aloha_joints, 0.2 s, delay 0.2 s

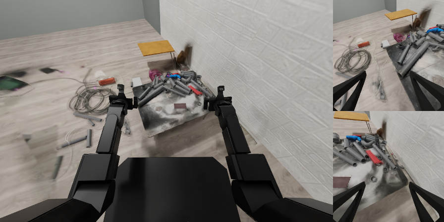R joints -6 8 1 -85 0 -1 35, 608 -270 122, 83 -10 -55, -2 -99 14, 99. L joints 7 -8 -1 85 0 1 -34, 617 261 134, 85 8 -52, 1 -99 -13, 99. Torso joints 260. Base. Camera 219 24 640, 52 -1 -86, -1 -100 0
[0.119, -0.135, -0.015, 1.489, 0.008, 0.013, -0.585, 0.99, -0.106, 0.143, 0.011, -1.482, 0.000, -0.019, 0.608, 0.99, 0.260, 0.000, 0.000, 0.000]

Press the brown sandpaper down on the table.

[0.119, -0.135, -0.015, 1.489, 0.008, 0.013, -0.585, 0.99, -0.106, 0.143, 0.011, -1.482, 0.000, -0.019, 0.608, 0.99, 0.260, 0.014, -0.013, 0.021]
